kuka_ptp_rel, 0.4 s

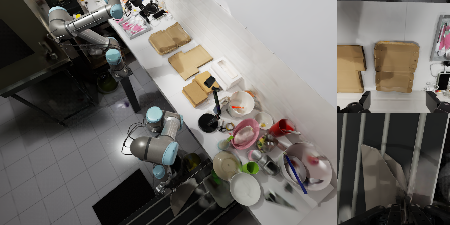R joints -47 -49 140 -200 -66 -143, -160 -788 43, 6 -50 -86, -16 85 -50, 9. L joints 73 -126 113 -102 -83 -16, 368 366 550, 44 0 -90, -1 100 -1, 88. Camera -171 -739 1518, 21 31 -93, 83 -56 0

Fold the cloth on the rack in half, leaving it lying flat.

R: GRIP(3.1)
